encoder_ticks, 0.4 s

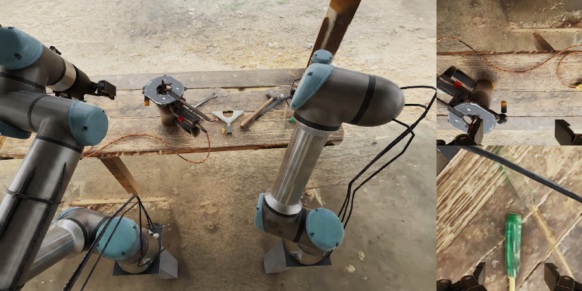R joints 67 -63 100 -127 -90 26, 610 -421 39, 0 0 -100, 75 66 0, 76. L joints 72 -127 112 -102 -83 -15, 368 363 412, 47 -2 -88, 1 100 -2, 88. Camera -170 20 947, 54 -2 -84, -4 -100 0
2810,1335,3184,604,1023,2345,76,2869,603,3324,883,1105,1874,88

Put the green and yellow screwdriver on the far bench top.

2810,1341,3193,587,1023,2351,48,2869,603,3324,883,1105,1874,88
